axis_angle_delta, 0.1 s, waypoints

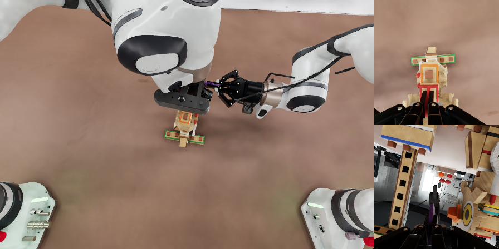R 387 -93 198, 16 99 0, -95 16 -26, 6. L 289 -15 240, -1 0 -100, 23 97 0, 6. Camera 5 1 790, 37 -2 -93, 2 -100 3

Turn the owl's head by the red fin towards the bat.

right position: -0.8 0.2 0.0; rotation: 0.15 0.99 -0.06 8.5; gripper: 0.0
left position: 0.1 0.1 0.0; rotation: -0.73 -0.31 0.61 0.6; gripper: 0.0
